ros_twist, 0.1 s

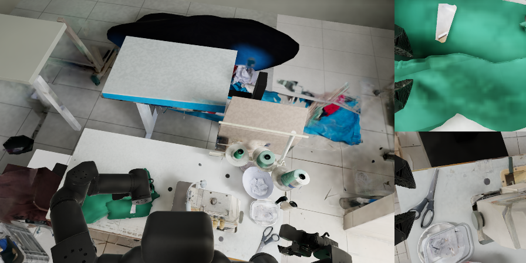R 138 -401 214, 11 29 -95, 94 -35 0, 36. L 364 251 44, 18 18 -97, 95 23 22, 34. Camera 31 -49 1401, 46 2 -89, 4 -100 0

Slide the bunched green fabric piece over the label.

right_twist: {linear: {x: 0.000, y: 0.000, z: 0.000}, angular: {x: 0.00, y: 0.00, z: 0.00}}
right_gripper: {position: 0.036}
left_twist: {linear: {x: -0.002, y: -0.003, z: 0.011}, angular: {x: 0.00, y: -0.06, z: 0.00}}
left_gripper: {position: 0.010}
